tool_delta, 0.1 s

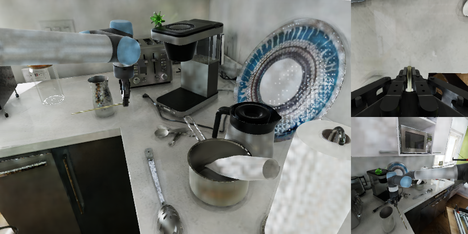R -212 449 860, -9 100 -1, 30 1 -95, 6. Camera 534, -1 52 85, 100 3 0

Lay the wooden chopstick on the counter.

R503502555499497501494
